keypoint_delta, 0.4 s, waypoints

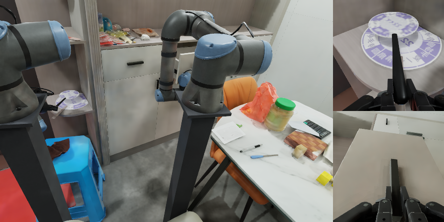R 301 513 1283, 49 7 87, 8 99 -13, 14. L -618 766 1022, 9 58 81, 99 -1 -10, 20. Camera 394, 6 57 82, 99 -11 0

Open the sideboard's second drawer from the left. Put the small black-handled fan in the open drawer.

R491501511502512499499484503 L499500501480499501521499497
